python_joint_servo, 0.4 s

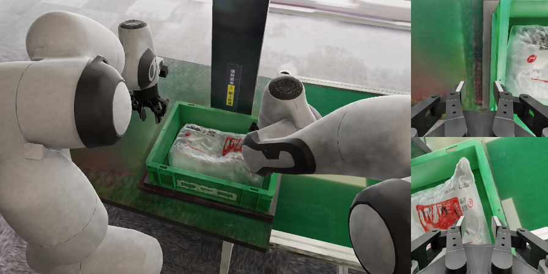R joints -10 0 38 -139 -15 154 10, 484 0 195, 28 2 -96, -22 -97 -9, 40. L joints 9 -2 7 -135 0 133 -33, 476 388 198, -1 0 -100, 6 -100 0, 41. Camera -134 -19 939, 61 22 -76, 34 -94 0
right.servo_j([-0.169, 0.000, 0.665, -2.428, -0.270, 2.680, 0.173])
right.gripper.move(0.040)
left.servo_j([0.160, -0.031, 0.120, -2.359, 0.008, 2.323, -0.571])
left.gripper.move(0.041)

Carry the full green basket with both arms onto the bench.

right.servo_j([-0.187, 0.005, 0.640, -2.426, -0.221, 2.663, -0.079])
left.servo_j([0.142, -0.034, 0.095, -2.384, 0.014, 2.346, -0.617])
left.gripper.move(0.040)
